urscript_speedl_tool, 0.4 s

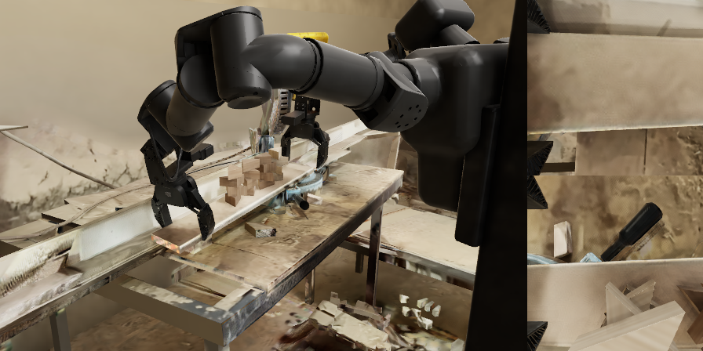R 119 403 1420, -4 100 3, -85 -5 52, 108. L -172 441 975, 12 96 23, 87 1 -49, 105. Camera 516, 0 29 96, 100 0 0

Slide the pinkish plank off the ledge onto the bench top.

speedl(in_tool([0.000, 0.000, 0.000, 0.00, 0.00, 0.00]), a=5) # right
rq_move(0) # right
speedl(in_tool([-0.001, -0.002, 0.000, 0.00, 0.00, 0.00]), a=5) # left
rq_move(66) # left
